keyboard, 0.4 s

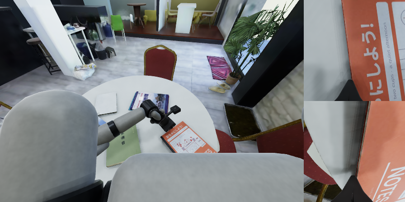R 268 565 110, 1 92 39, -62 -31 73, 0. L 112 567 326, 55 84 6, 46 -24 -86, 0. Base. Camera 590, 0 72 69, 100 0 0

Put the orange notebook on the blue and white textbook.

R> a5 r31 w14 i2 q1 j1 L> d5 r27 s7 k1 e1 l1
